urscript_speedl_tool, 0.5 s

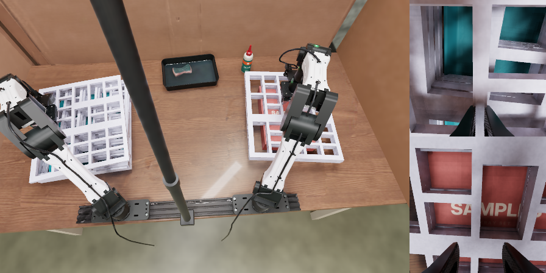R 324 736 543, -1 100 4, 100 1 0, 38. L -596 771 459, -1 100 6, 97 0 24, 8. Camera 873, -1 88 47, 100 1 0

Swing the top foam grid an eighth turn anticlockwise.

speedl(in_tool([0.010, -0.101, -0.025, -0.01, 0.02, -0.03]), a=5) # right
rq_move(149) # right
speedl(in_tool([-0.041, 0.014, -0.004, 0.00, -0.01, -0.44]), a=5) # left
rq_move(255) # left
